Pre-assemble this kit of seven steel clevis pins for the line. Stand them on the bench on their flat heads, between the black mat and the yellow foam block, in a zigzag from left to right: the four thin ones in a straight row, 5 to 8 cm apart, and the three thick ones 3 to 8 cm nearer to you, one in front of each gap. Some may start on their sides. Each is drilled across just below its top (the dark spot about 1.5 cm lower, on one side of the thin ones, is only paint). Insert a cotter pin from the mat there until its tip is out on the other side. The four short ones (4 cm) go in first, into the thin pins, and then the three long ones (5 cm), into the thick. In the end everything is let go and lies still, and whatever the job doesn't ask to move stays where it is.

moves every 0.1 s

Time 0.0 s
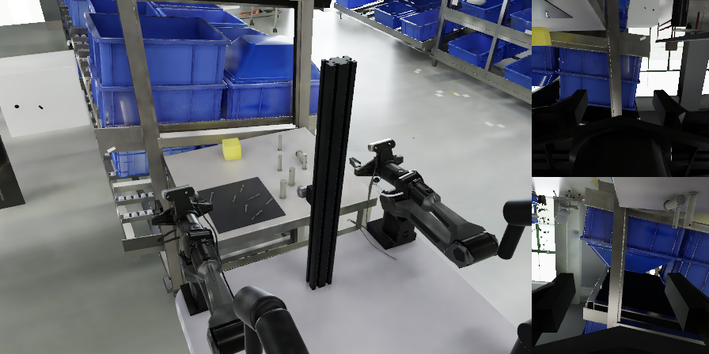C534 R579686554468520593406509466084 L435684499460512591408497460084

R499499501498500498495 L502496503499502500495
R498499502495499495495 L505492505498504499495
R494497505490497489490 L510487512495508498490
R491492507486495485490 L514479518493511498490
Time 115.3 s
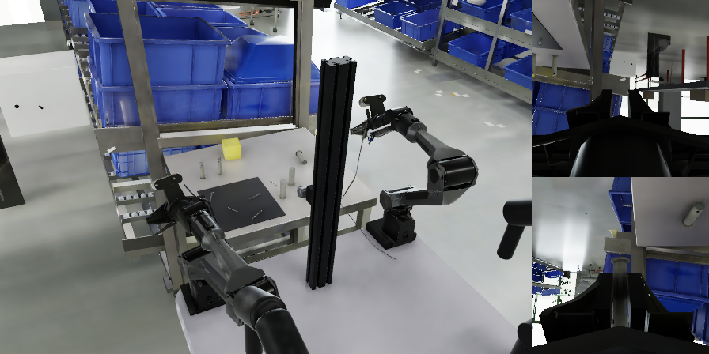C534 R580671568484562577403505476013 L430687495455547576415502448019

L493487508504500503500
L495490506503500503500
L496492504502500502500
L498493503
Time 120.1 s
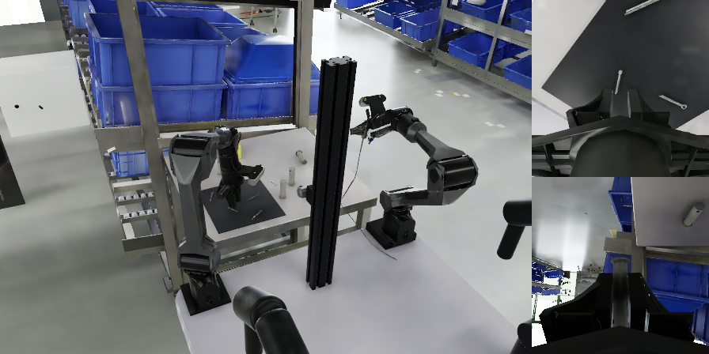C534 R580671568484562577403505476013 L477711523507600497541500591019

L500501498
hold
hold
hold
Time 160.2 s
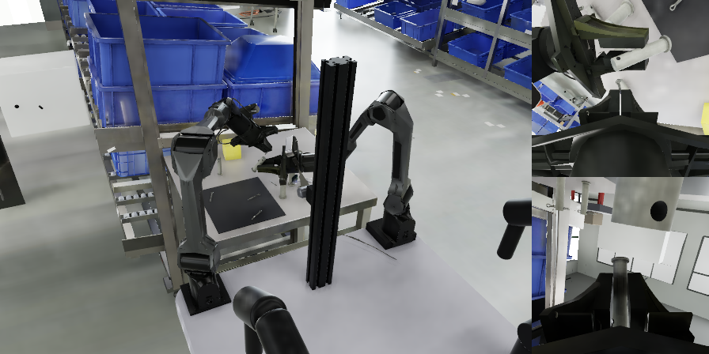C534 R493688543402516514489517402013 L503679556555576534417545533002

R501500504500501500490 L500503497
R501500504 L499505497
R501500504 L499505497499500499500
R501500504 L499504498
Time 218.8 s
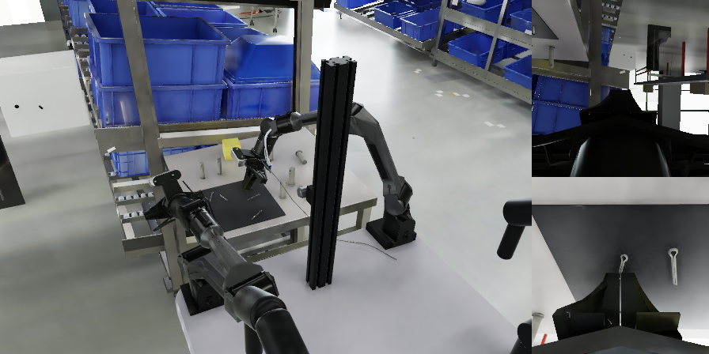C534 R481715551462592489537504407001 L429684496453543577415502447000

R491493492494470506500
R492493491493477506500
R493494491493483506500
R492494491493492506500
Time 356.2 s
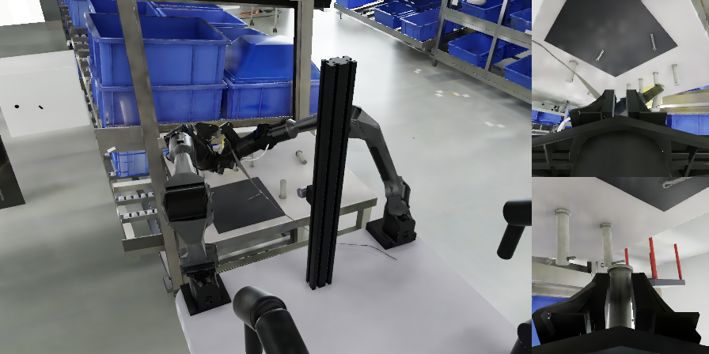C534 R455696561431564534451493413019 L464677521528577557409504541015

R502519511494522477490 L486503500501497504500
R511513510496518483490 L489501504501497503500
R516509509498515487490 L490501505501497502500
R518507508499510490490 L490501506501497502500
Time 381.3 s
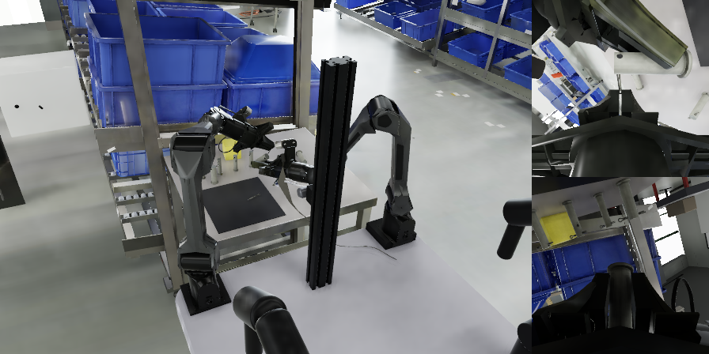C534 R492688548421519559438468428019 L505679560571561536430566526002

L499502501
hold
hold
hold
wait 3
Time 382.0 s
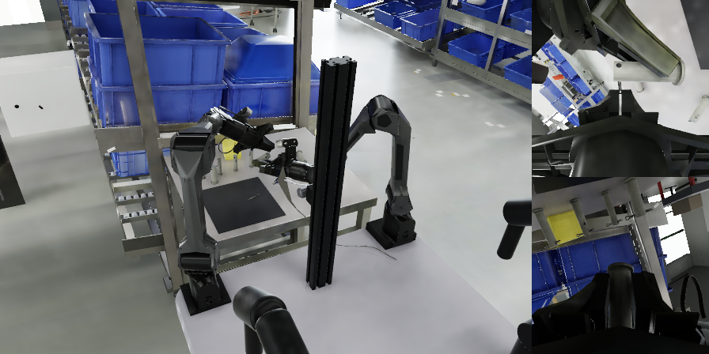C534 R493688550423519561436468430019 L505680559572561534431567526002

R497499493 L499500504
R496499491500496500490 L498500505
R496499491500496500490 L498500506
R497499492501497500490 L498500506
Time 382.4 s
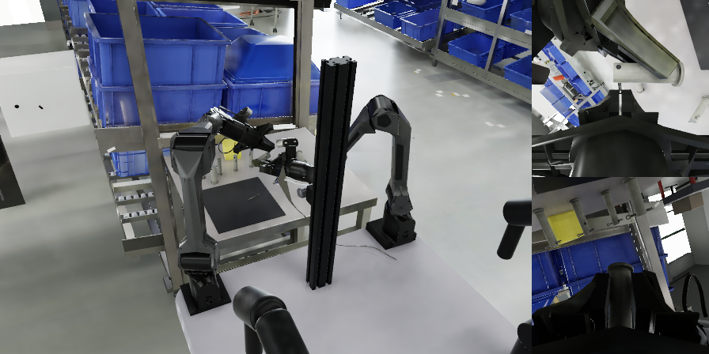C534 R493688550423519561436467430019 L505680559572561534431567527002

R497499494 L499500505
R499500496 L499500504
L499499504
L499499503
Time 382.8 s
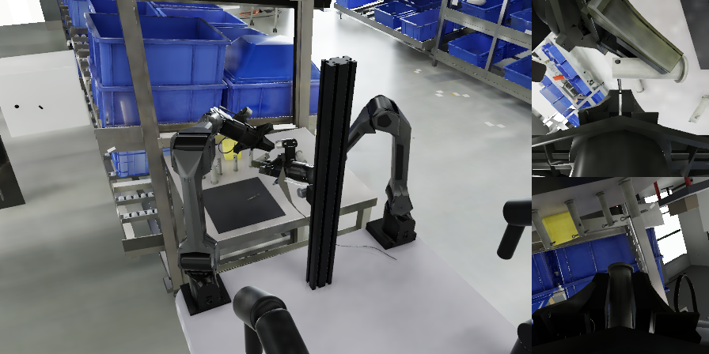C534 R492688549422519560438467429019 L505680560572561534431567526002

L499500502
L499500502
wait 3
L499500501
L499499500
L499499499
L499499497
L498499495
L497499493
L497499491
L496499490
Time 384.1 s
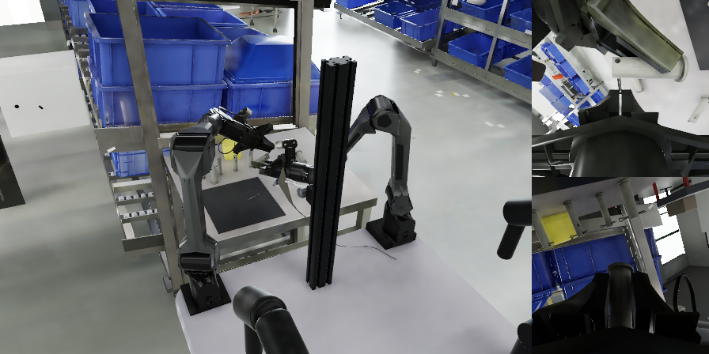C534 R492688548422519559438468428019 L505680559571561535430567526002

L496499490
L497500491
L497500493
L498500495
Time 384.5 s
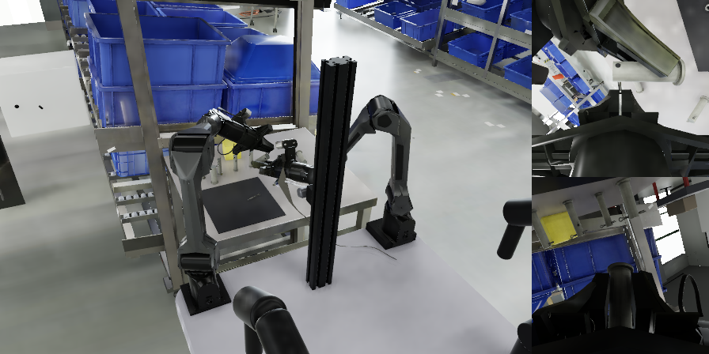C534 R492688548422519559438468428019 L504680558571561535430567526002

L498500495
L498500495
L498500495
L499500496
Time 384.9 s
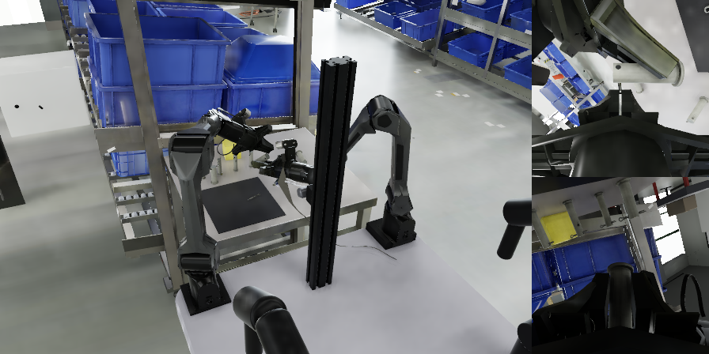C534 R492688548422519559438468428019 L504680557571561535430567526002

L499500497
hold
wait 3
L500500498
L499500498
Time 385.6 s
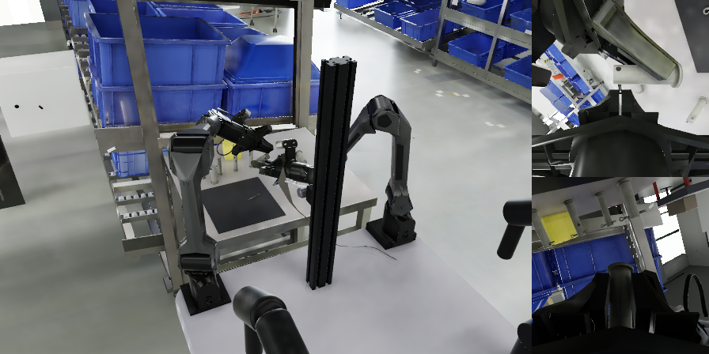C534 R492688548422519559438468428019 L504680556571561535430567526002

L498500495
L498501493
L497501491
L497501490
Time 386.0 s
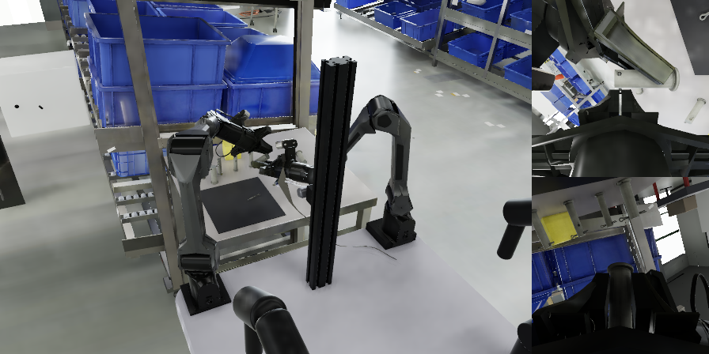C534 R492688548422519559438468428019 L503680554571561535430566527002

L498500492
L498500495
L499501498
hold
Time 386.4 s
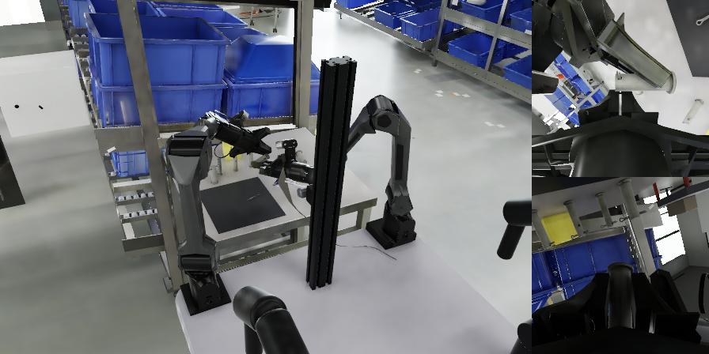C534 R492688548422519559438468428019 L502680552571561536430566527002

hold
hold
L501501499499500500514
L501501499499500500507
hold
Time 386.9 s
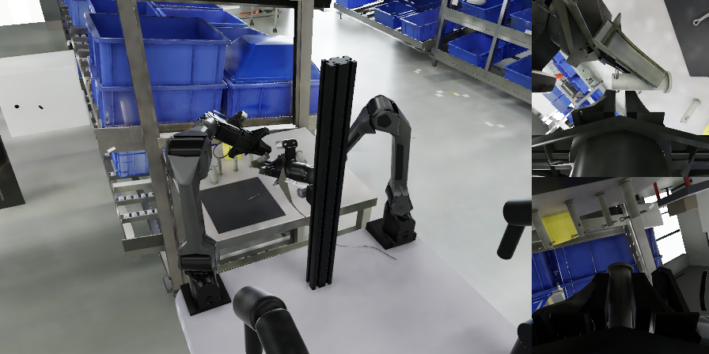C534 R492688548422519559438468428019 L501680553571561536430566526011

L502500499
L502500499
L502500499
L502500499
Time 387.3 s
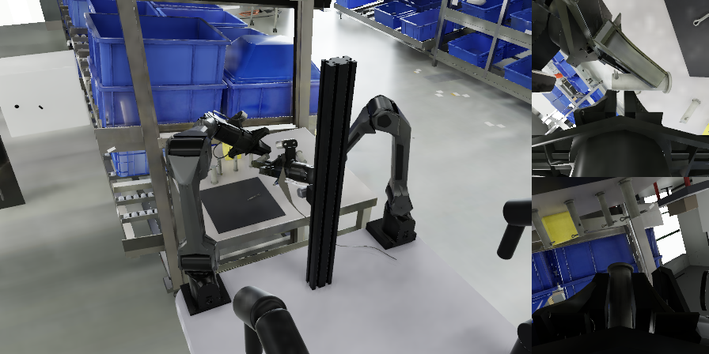C534 R492688548422519559438468429019 L501680553571561536430566526009

L502499500
L501499500
L497495501501500501500
L493491503
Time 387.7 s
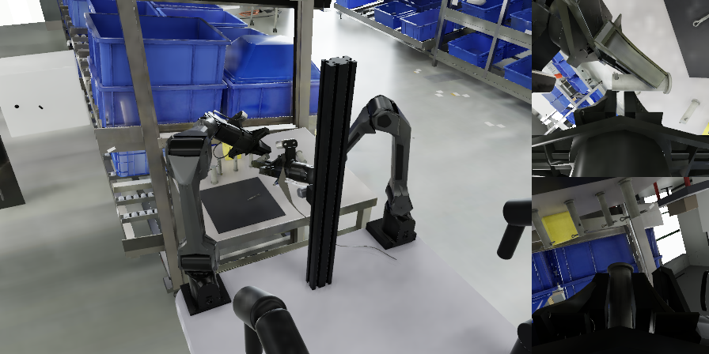C534 R492688548422519559438468429019 L501680552571561536430566525009

R497500499499499500490 L480486499504500504500
R495500497499498499490 L467482495507498507500
R481503491497493497490 L451481485510497512500
R468506485494488496490 L441482475512496517500
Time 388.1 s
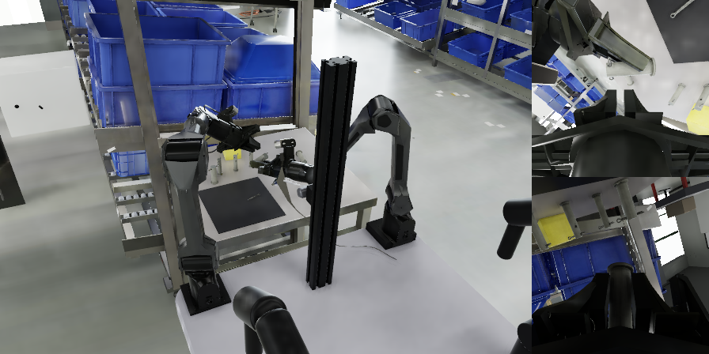C534 R491688548421520558439467428019 L493675551566563540425560528009

R452511475492481491490 L437490464512496521507
R442517468491476487490 L436496458512495523507
R442522467493475482490 L438502455511494525500
R447524470494475479490 L440506454509494526500
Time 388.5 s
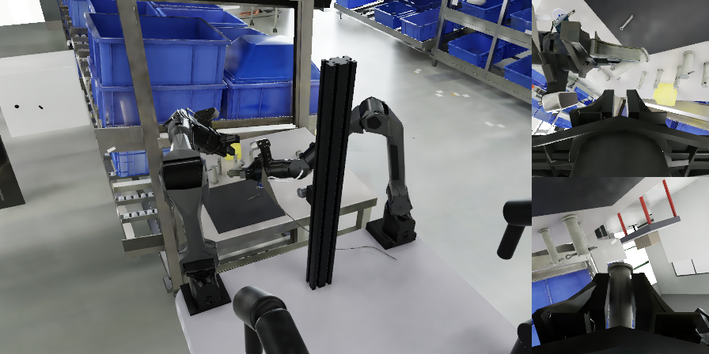C534 R473691540413532537453465419019 L473671536548570552413537532015

R459524481496479476490 L445511455507494526500
R469523491497484475490 L450514457505493525500
R481520507499491474490 L460514466503494520500
R490518518499497473490 L467513475501494516500
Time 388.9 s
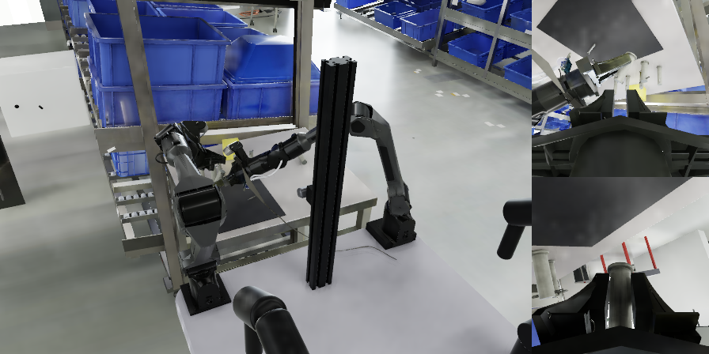C534 R460700536421559517463476410019 L457672518524576561404508528015

R501513534499507473490 L477511488500496511500
R509509545499516473490 L484509497499497507500
R519501558499526476490 L488508503499498504500
R527496565500533479490 L489507505499497502500
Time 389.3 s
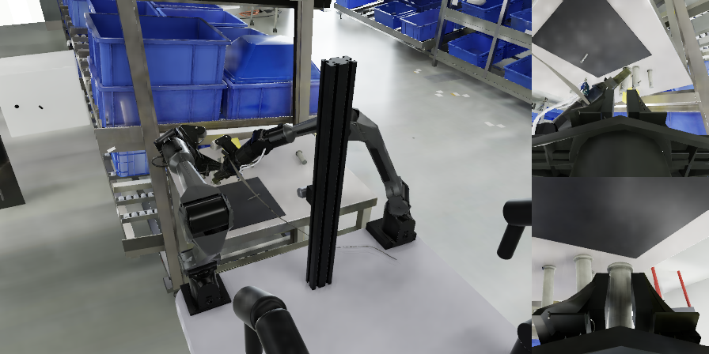C534 R460704551443577528444488418019 L455673514518577561404501527015

R531492561501534484490 L490506506499497501500
R533490553502533488490 L490506507
R528493536502524491490 L491506507
R523496524502517493490 L491506507
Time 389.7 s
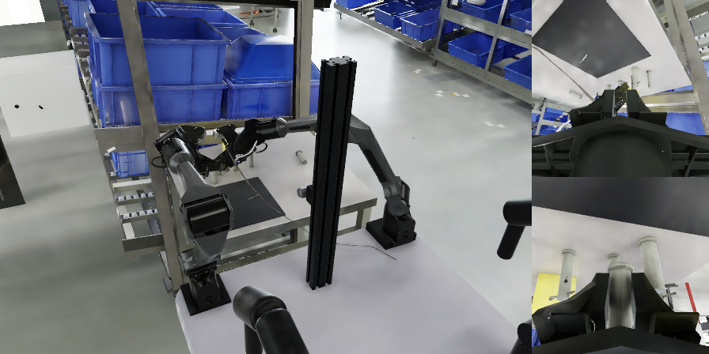C534 R466703567461581543422495438019 L454674514518577561404501527015

R518500513502510495490 L492505507
R515502507501506495490 L493503506
R514503505501505495490 L495502505
R514506504501504495490 L497502503
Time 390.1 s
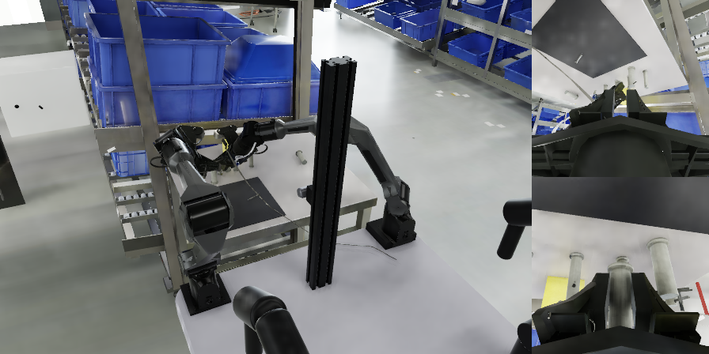C534 R467704568463581545419496441019 L453674515516577562403500525015

R513507504501503496490
R513507503501503496490
R513506503501503496490
R513506503501503495490
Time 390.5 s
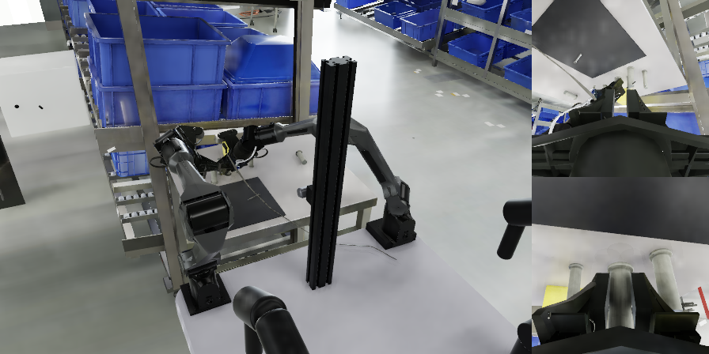C534 R467709568464581545419496442019 L452674516516577562403500525015

R513505503501503495490
R513504503501503495490
R513502503501503496490
R513500503501502496490
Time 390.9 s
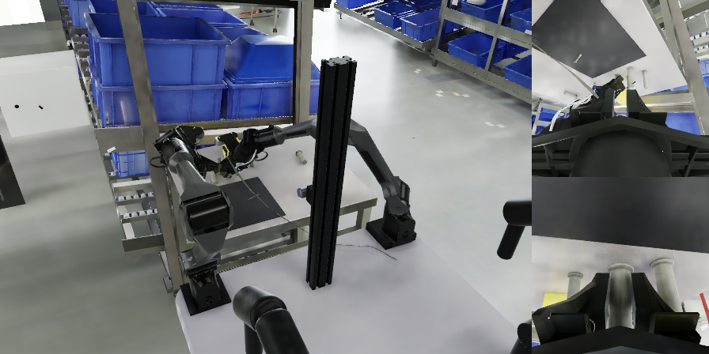C534 R467711568464582545419496442019 L452674516516577562403500525015

R513498504502503496490
R513496504502503495490
R514496504502503495490
R514496504501503495490
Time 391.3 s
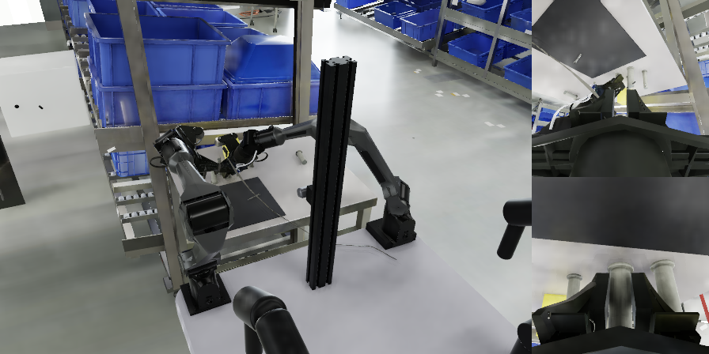C534 R467712568463581545419496441019 L452674516516577562403500525015

R513495503501503495490
R513495503501503495490
R510495503501502497490
R506495502
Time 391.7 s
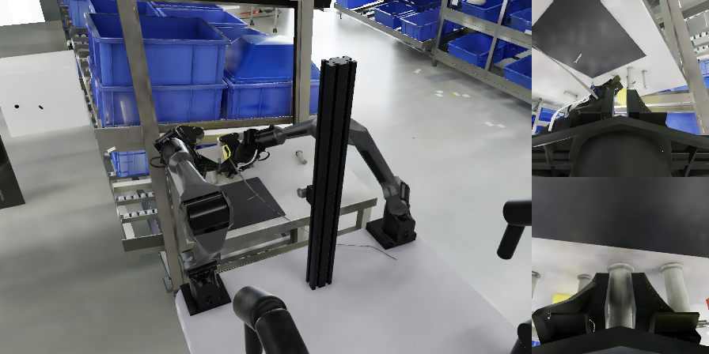C534 R470711569467582546418499443019 L452674516516577562403500525015

R503496501
R502499501
hold
hold
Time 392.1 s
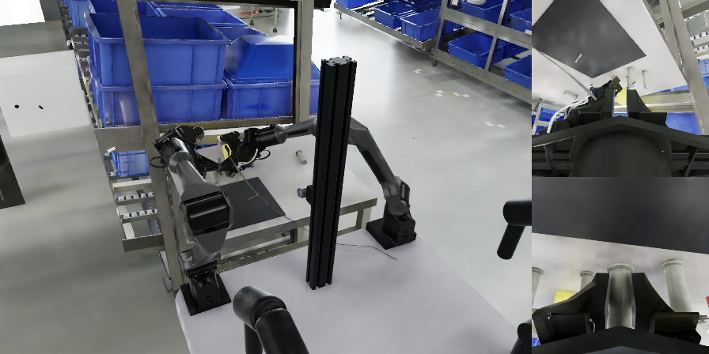C534 R470710569467582547418500443019 L452674516516577562403500525015

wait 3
R500502500
R500503500
R500505500
R499506500
R498506500
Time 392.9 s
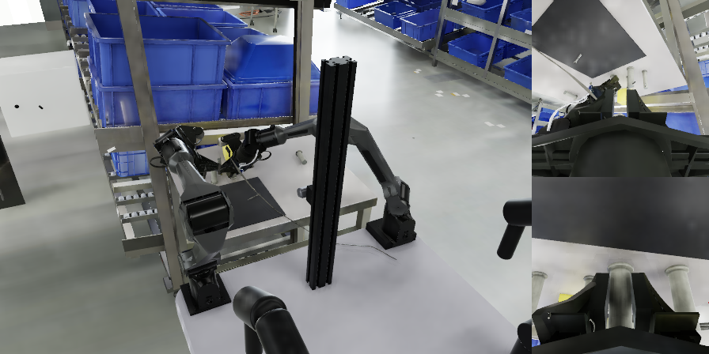C534 R471712569469583547418501443019 L452674516516577562403500525015

R497507500
R496506500
R496506500
R497506499500500500519
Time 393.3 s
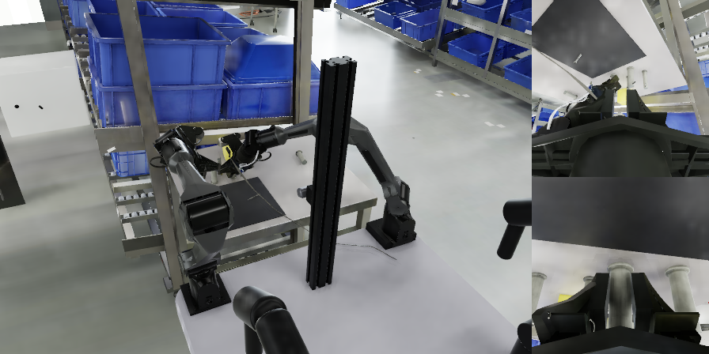C534 R471712569468582547418501443021 L452674516516577562403500525015

R497506500499500500519
R497506499499500500514
R497506499
R498507499
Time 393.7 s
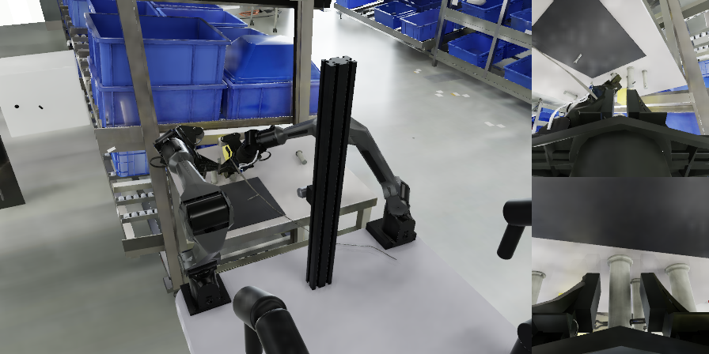C534 R471712569468582547418500443036 L452674516516577562403500525015

R499506499
R499504499
hold
R501496497
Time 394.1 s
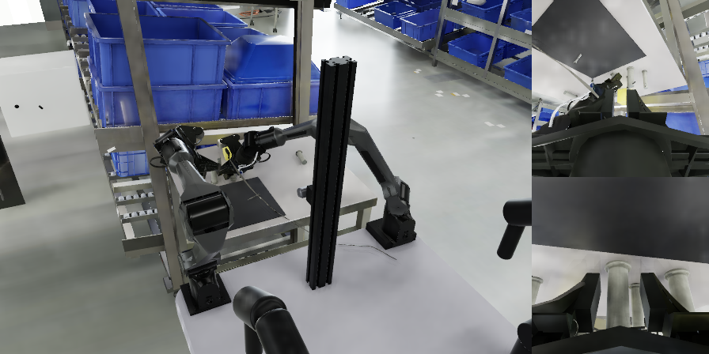C534 R470713569468582547417500443036 L452674516516577562403500525015

R503492495
R506483492
R508473488
R512462489
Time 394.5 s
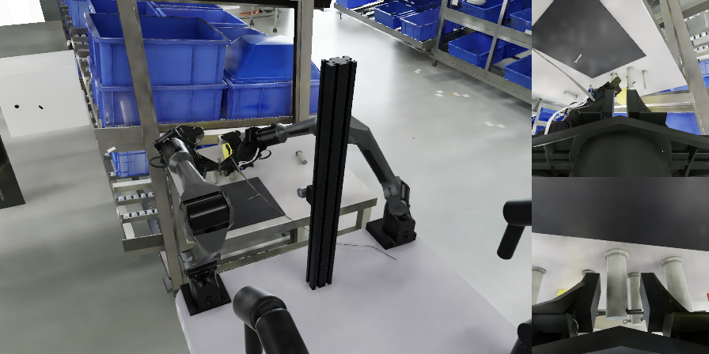C534 R471708568467582547417499444036 L452674516516577562403500525015

R514456490501501499500
R518458504503503499500
R521460517504505500500
R532474535506509500500
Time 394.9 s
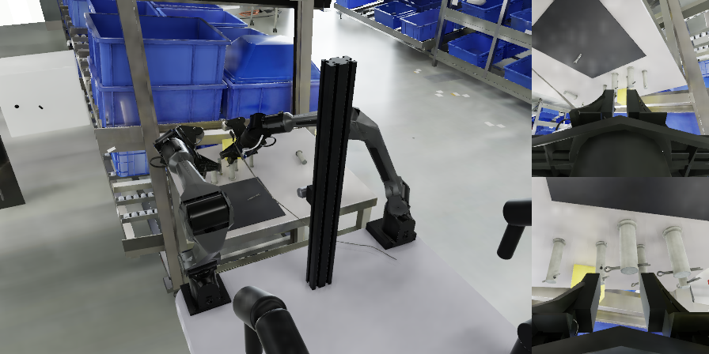C534 R475697568468581549416499446036 L452674516516577562403500525015

R542486549508512500500
R552498554510513500500
R555504554510512501500
R556507548509510501500
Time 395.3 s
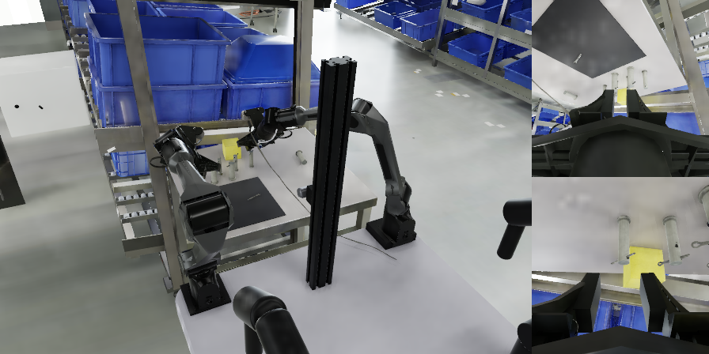C534 R492694586475576561408502460036 L452674516516577562403500525015

R556508543508509501500
R557510535506508501500
R557513529505507500500
R558516521503505500500
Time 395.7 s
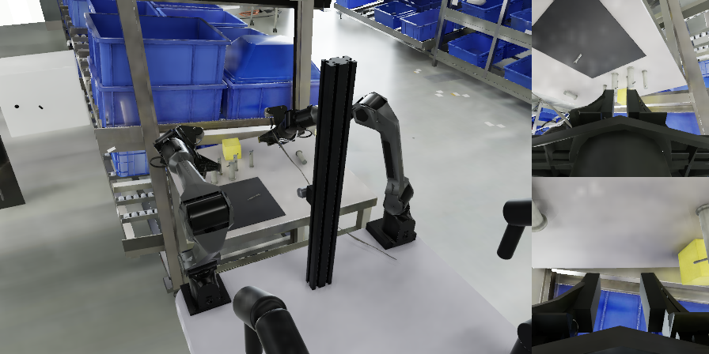C534 R511697597479571567405502469036 L452674516516577562403500525015

R558519515502505499500
R553520508500504499500
R548520504499504499500
R536517500498503499500
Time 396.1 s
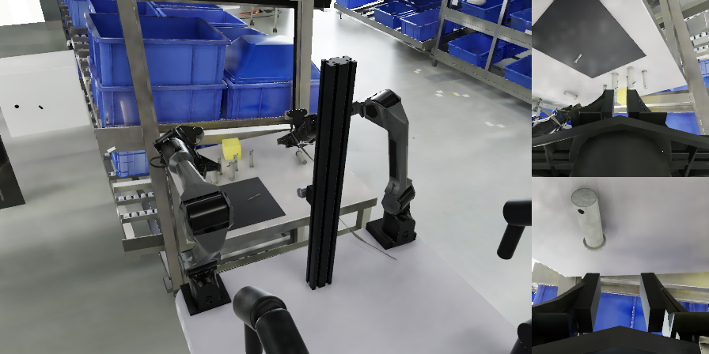C534 R527702600480570568404500472036 L452674516516577562403500525015

R528515499498502498500
R518511499499502497500
R513509499499502497500
R510508499499502496500
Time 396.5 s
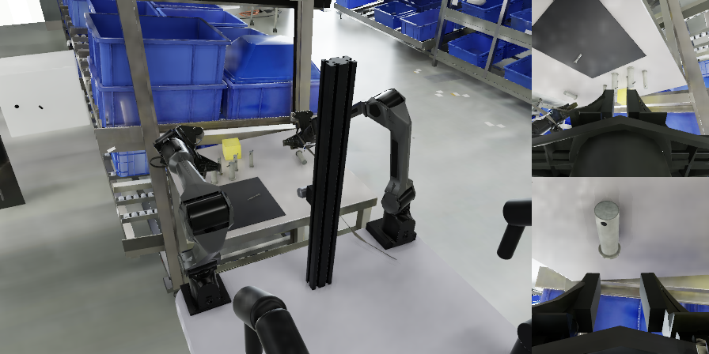C534 R530703600479570568404498472036 L452674516516577562403500525015

R510507499499502496500
R510508500499503496500
R510508500499503496500
R508507499499503497500
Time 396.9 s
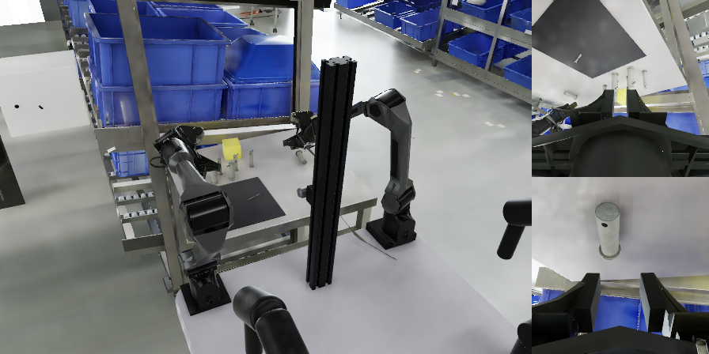C534 R530703600479571568404499472036 L452674516516577562403500525015

R507507500499502497500
R506505500
R503504500
R502503500
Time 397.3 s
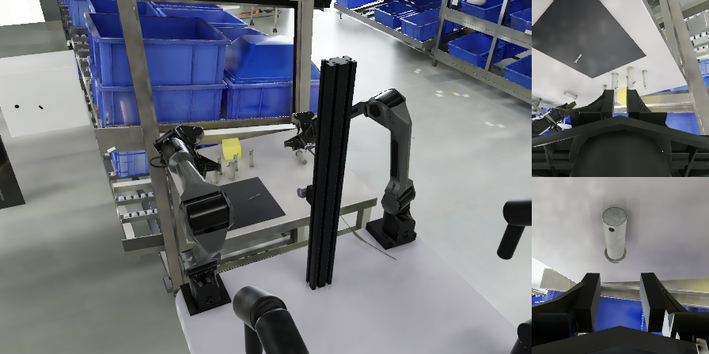C534 R532704599481571568404500473036 L452674516516577562403500525015

R501503500
hold
hold
hold
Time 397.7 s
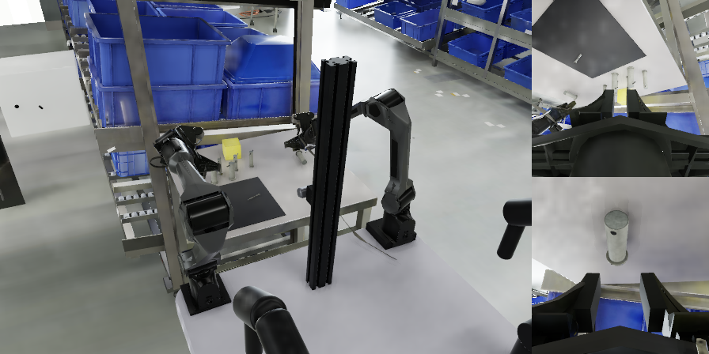C534 R532705600482572567404500473036 L452674516516577562403500525015

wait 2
R500503501
R500507501
R500515502
R500520502501501501500
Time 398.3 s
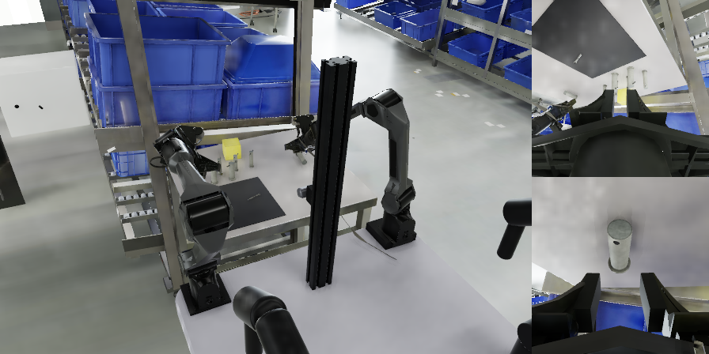C534 R533708600483572567404502474036 L452674516516577562403500525015

R499521501
R498520500
R497513499
R498507500
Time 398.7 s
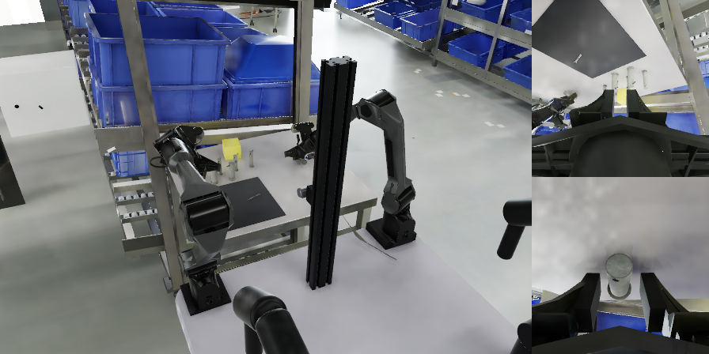C534 R533715600482572567403501474036 L452674516516577562403500525015

R499502500
hold
hold
hold
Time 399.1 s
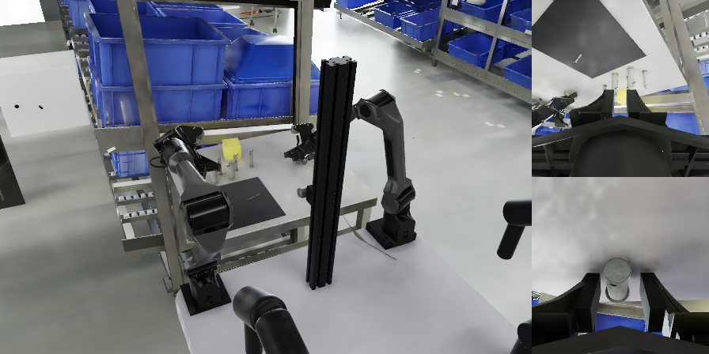C534 R532715600482572567404500473036 L452674516516577562403500525015

hold
hold
R501498501
R501498501
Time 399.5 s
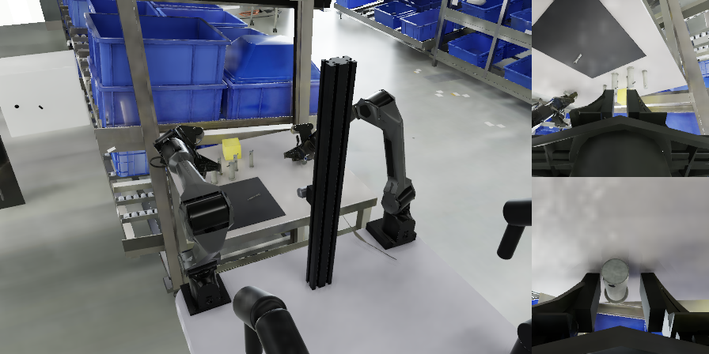C534 R532715599481572567404500473036 L452674516516577562403500525015

R501498501
R501498501
R501499501
hold
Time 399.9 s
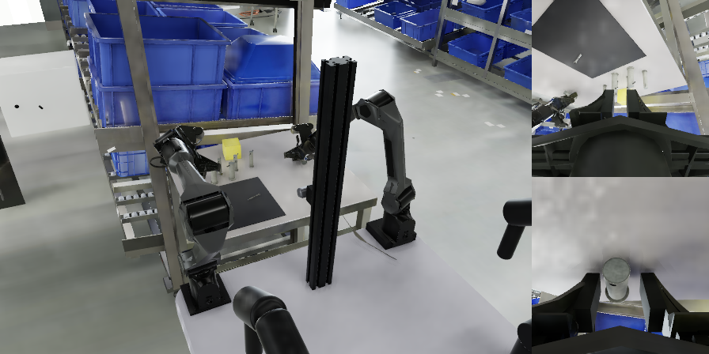C534 R532715599482572568404501474036 L452674516516577562403500525015

hold
hold
R500499500500499500464
R500499500500499500464
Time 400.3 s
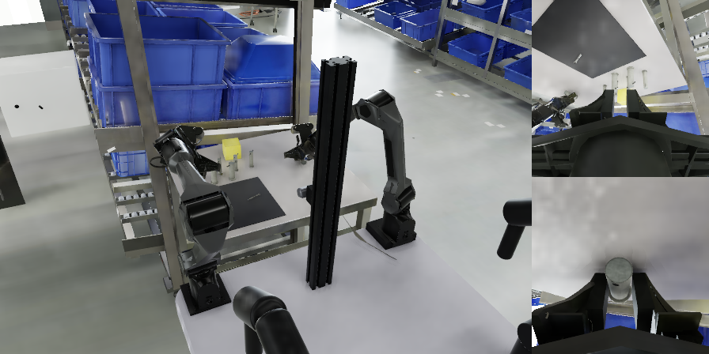C534 R532715600482571568404501474020 L452674516516577562403500525015

R500499500500499500479
R500500500500500500482
R500500500500500500482
R500500500500500500482
R500499500
R500498500
R500495501500498499490
